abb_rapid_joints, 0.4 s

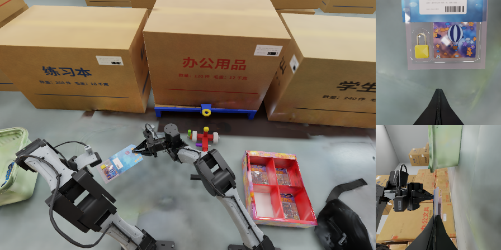R joints 40 150 106 44 -71 91, 356 303 134, -35 94 0, -1 -1 -100, 2. L joints 58 109 97 -85 19 106, 223 449 154, 21 -27 -94, -74 -67 2, 0. Camera -57 55 863, 62 2 -79, 5 -100 1
T_ROB_R: MoveAbsJ [40.0,149.8,106.0,44.0,-70.8,91.2], vmax, fine, tool0;
T_ROB_R: g_MoveTo 1.7;
T_ROB_L: MoveAbsJ [57.7,108.9,97.3,-85.4,18.9,106.3], vmax, fine, tool0;
T_ROB_L: g_MoveTo 0.0;

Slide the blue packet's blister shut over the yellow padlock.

T_ROB_R: g_MoveTo 0.0;
T_ROB_L: MoveAbsJ [55.3,104.5,86.1,-74.6,17.1,101.8], vmax, fine, tool0;
